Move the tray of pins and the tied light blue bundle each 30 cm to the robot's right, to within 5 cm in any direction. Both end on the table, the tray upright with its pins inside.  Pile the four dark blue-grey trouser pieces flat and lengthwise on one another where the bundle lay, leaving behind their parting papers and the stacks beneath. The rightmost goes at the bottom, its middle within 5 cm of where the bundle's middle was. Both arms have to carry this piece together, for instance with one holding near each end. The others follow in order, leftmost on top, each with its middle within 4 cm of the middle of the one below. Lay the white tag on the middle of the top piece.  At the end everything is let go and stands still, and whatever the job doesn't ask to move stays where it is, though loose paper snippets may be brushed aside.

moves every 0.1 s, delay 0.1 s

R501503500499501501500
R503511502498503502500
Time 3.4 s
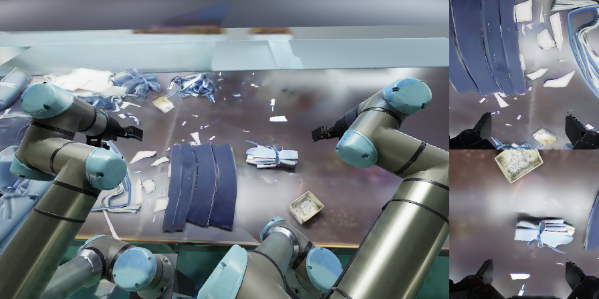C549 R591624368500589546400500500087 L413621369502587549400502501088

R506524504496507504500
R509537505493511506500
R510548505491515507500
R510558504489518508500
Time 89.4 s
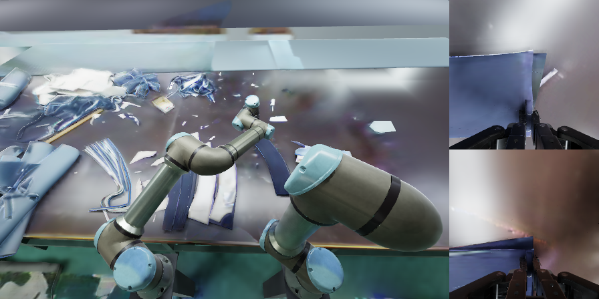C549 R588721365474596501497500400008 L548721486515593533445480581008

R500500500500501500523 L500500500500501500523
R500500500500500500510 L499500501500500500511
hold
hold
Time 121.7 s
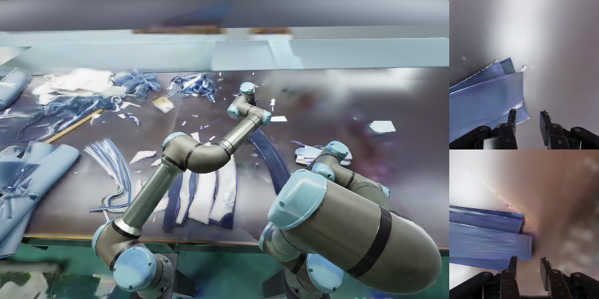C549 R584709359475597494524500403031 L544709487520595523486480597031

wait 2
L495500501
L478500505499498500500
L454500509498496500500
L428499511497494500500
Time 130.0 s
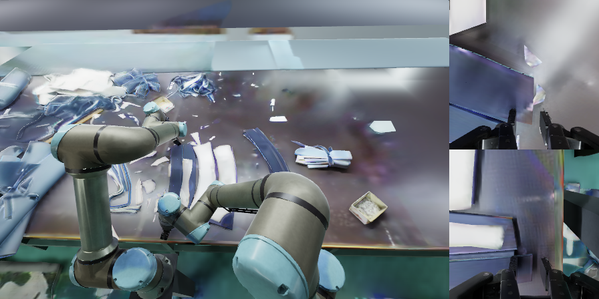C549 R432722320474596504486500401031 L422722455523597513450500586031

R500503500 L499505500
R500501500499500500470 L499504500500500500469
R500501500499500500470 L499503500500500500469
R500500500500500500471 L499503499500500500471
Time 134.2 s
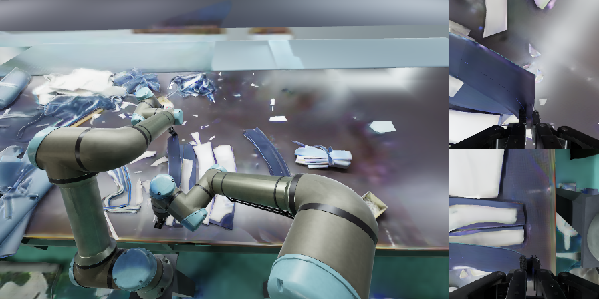C549 R432698323474597503486500401008 L422699452523597513450500586008

hold
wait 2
R503496501 L503496500
R507492503 L506492499
R510488505 L509488499
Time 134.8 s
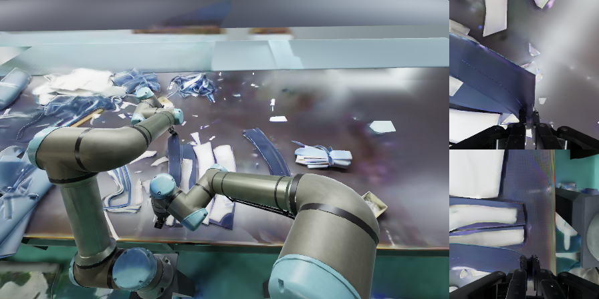C549 R433698323474597503486500401008 L423698452523596513450500586008

R511489505 L509488499
R511489505 L509488499
R511489505 L508489499
R511489505500499499492 L508489499500499500492
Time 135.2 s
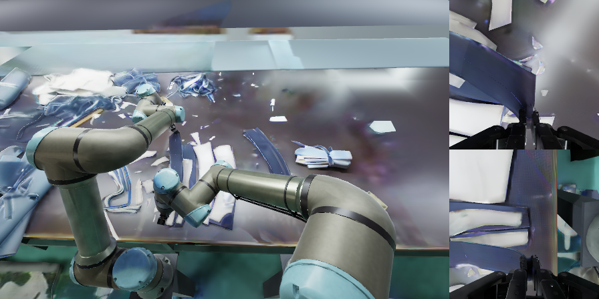C549 R436693325474596503486500401008 L426694452523596513450500586008

R511489505 L508489499
R513493504 L510492500
R514496505 L512496502
R516500504 L513499503501499500492
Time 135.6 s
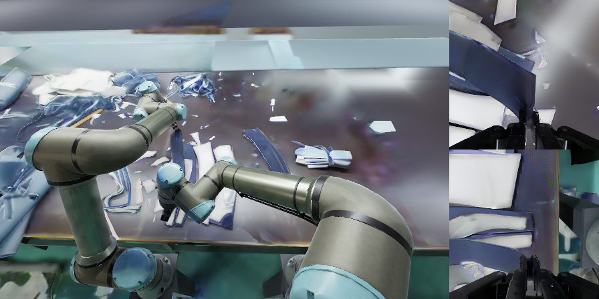C549 R440689327475597503487500401008 L430690452523596514449500586008

R516499504500499500492 L513500502
R517499503 L512501502
R517499503 L513499502
R517500504 L513499503500499500492
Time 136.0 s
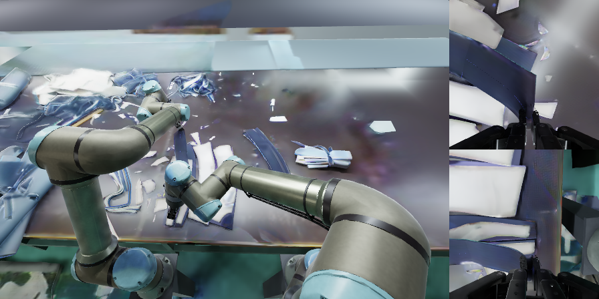C549 R446689329474597503488500401008 L434689453522596515448499586008

R514500503500499500492 L511502502
R514500503 L511502503
R515501503 L511503503500500501492
R517501504 L513503503
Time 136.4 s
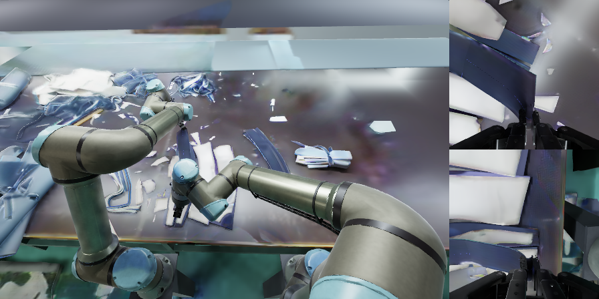C549 R451689330474597503489500401008 L439689454522596516448498585008

R517501503 L513503503500499500492
R517501503500499500492 L513503503
R517501503 L513503503500499500492
R516501504 L513504503
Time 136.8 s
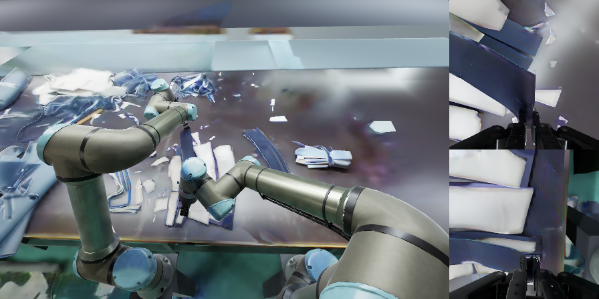C549 R457689331474597503489500401008 L443688456522596517447498585008

R516501503 L513504503501499501492
R516501503499499500492 L513503503
R517501503 L513503503
R517501504 L513503503
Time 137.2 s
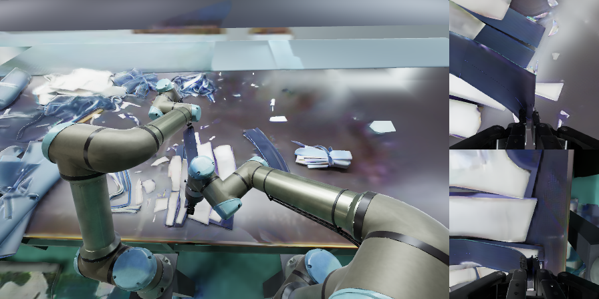C549 R463689333474597502490500400008 L448689457521596518446496584008

R517501503 L513504503500499500492
R516501503500499500492 L513504503
R516501503 L512503503
R516501504 L512504503
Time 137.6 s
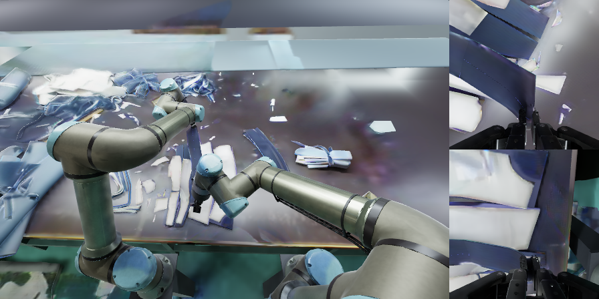C549 R469688334474596502491500400008 L453688458521596519445496584008

R516501503 L512503503500499500492
R516501503500499500492 L513504503
R517501503 L513503503
R517501504 L513504502
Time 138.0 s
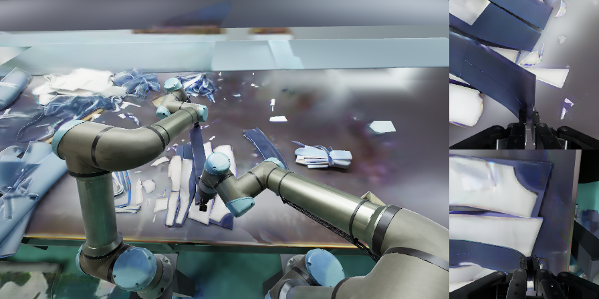C549 R474688336474596502492500400008 L457688460521596520445495583008

R517501503 L513503503500499500492
R516501503500499499492 L513504503
R516501503 L513504503
R516501504 L513504503
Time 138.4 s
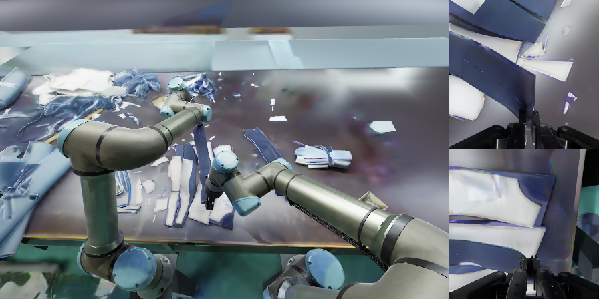C549 R480688337474597502493500400008 L462688461521596520444495583008

R517501503 L512504503500499501492
R516501503 L512503503
R516501503500499500492 L512503503
R516501504 L513503503500499500492
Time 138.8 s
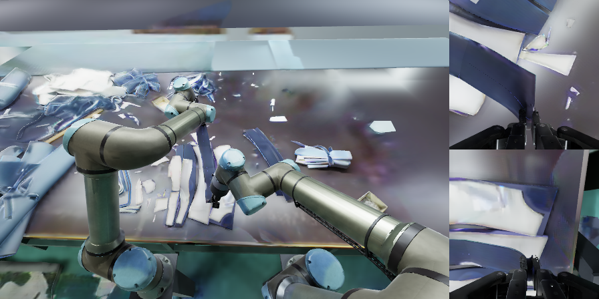C549 R486688339474597502493500400008 L467688462520596521443494582008

R517501503 L513504503
R517501503 L513504503
R517502503499499500492 L513504503
R516501503 L513504503500499500492
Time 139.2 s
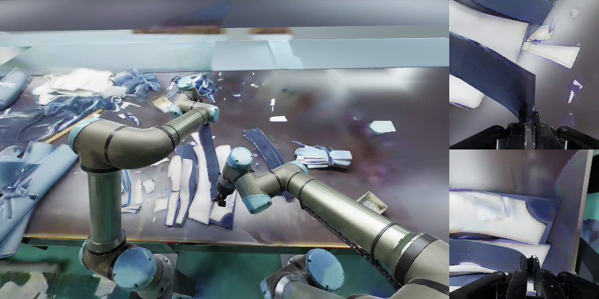C549 R492688340474597502494500400008 L472688463520595522442494582008

R516501503 L512504502
R516501503 L512504503
R516502503500499500492 L513503503500499501492
R516501503 L513504503
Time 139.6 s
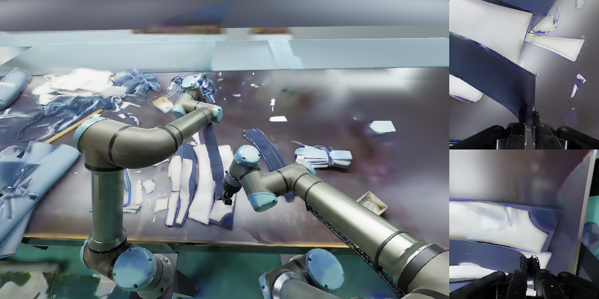C549 R498688341474597501495500400008 L476688465520595522442493581008

R516501503 L513504503
R517501504 L512504503
R516501503500499500492 L513504503500499500492
R516501503 L513504502
